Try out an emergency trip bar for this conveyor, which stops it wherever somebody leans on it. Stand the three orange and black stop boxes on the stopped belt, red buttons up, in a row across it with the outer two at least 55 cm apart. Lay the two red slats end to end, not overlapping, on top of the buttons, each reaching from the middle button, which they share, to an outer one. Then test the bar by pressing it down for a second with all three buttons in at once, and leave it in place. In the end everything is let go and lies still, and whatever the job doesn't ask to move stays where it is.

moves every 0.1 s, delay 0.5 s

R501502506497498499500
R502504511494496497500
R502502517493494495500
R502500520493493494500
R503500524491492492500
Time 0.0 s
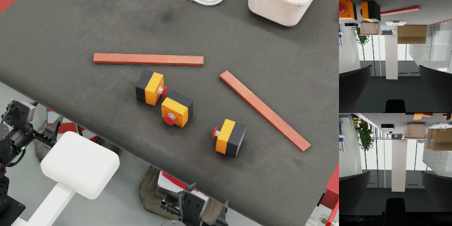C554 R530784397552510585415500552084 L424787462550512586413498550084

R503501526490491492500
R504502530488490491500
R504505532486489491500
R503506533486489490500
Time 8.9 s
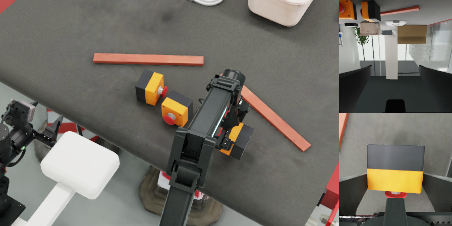C554 R550815460518597514454521413079 L424787462550512586413498550084

R507494494518508516490
R508494495518508516490
R507494496518507515490
R507494496518507515490
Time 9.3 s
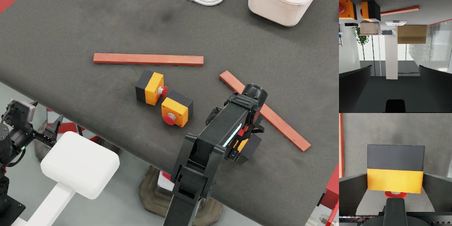C554 R554814454505595530441527424079 L424787462550512586413498550084

R507494496518507516490
R507494495519507516490
R507495494519507516490
R507495495519507515490
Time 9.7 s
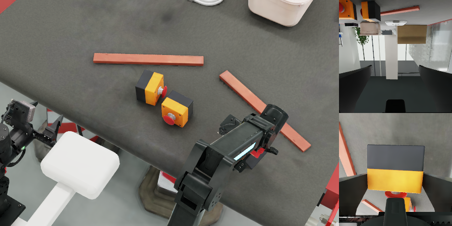C554 R559813449494587548428529437079 L424787462550512586413498550084

R508495495519506515490
R508496495519506515490
R508499494520506516490
R507504492519506516490
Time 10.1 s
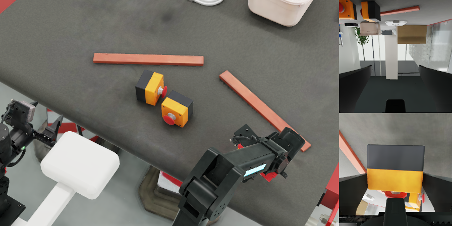C554 R563814443486575565417526451079 L424787462550512586413498550084

R507504492519506516490
R506503494518505514490
R505504494516504513490
R504504495514502510490
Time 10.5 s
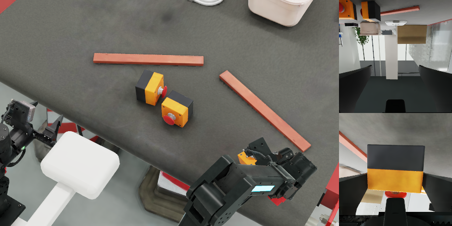C554 R567815439483558580408520466079 L424787462550512586413498550084

R503504496512501508490
R499500499508499505490
R497500499506498504490
R497502499505498503490
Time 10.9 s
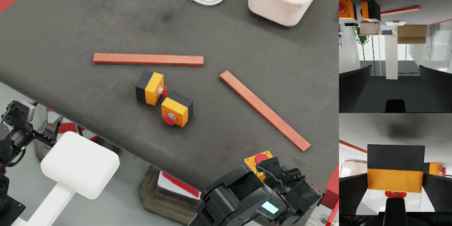C554 R571820434485540590403510479079 L424787462550512586413498550084

R497503498505498503490
R496503499504498502490
R495503500503497501490
R495504500503497501490
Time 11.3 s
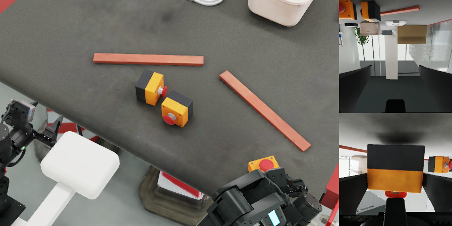C554 R573823433486531594402505483079 L424787462550512586413498550084

R495505500503497501490
R495502500503497501514
R496502499502498501506
R496502499501498501505
